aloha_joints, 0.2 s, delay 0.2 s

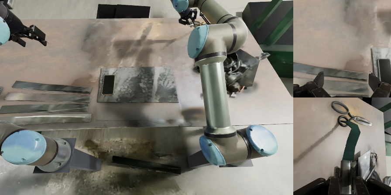R joints 98 -31 36 -95 -130 -169, 848 -364 138, 7 -63 -77, -7 -77 63, 22. L joints 71 -116 115 -106 -84 -198, 410 468 328, 31 1 -95, 1 -100 0, 87. Camera -114 0 749, 50 -2 -87, -3 -100 1
[1.235, -2.021, 2.011, -1.857, -1.462, -3.460, 0.99, 1.707, -0.535, 0.631, -1.654, -2.262, -2.947, 0.25]

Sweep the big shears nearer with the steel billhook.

[1.235, -2.021, 2.011, -1.857, -1.462, -3.460, 1.00, 1.737, -0.546, 0.640, -1.647, -2.247, -2.932, 0.00]
